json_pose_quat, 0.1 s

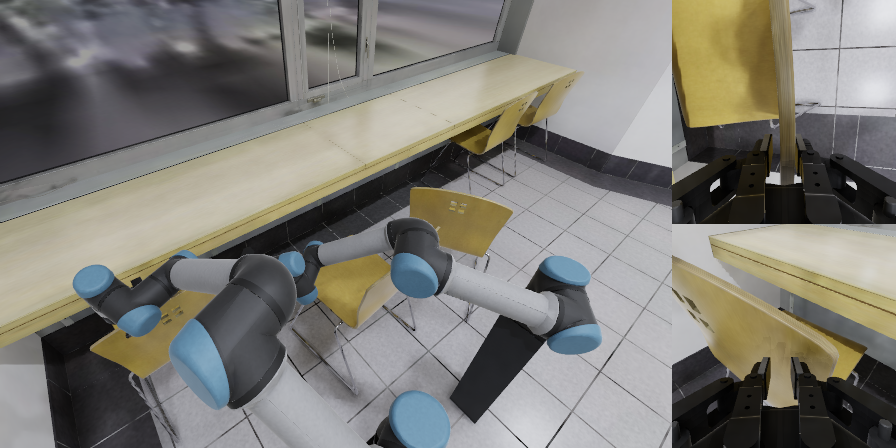R 702 432 41, 63 62 -47, 70 -71 0, 20. L 699 711 67, 24 3 -97, -97 2 -24, 20. Camera -70 564 941, 58 -46 -68, -62 -78 0
{"right": {"position": [0.702, 0.432, 0.041], "rotation": [0.196, -0.794, -0.325, -0.475], "gripper": 0.020}, "left": {"position": [0.699, 0.711, 0.067], "rotation": [0.096, -0.695, 0.708, -0.076], "gripper": 0.020}}

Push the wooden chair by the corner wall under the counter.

{"right": {"position": [0.728, 0.426, 0.039], "rotation": [0.195, -0.795, -0.323, -0.475]}, "left": {"position": [0.728, 0.705, 0.073], "rotation": [0.101, -0.692, 0.711, -0.077]}}
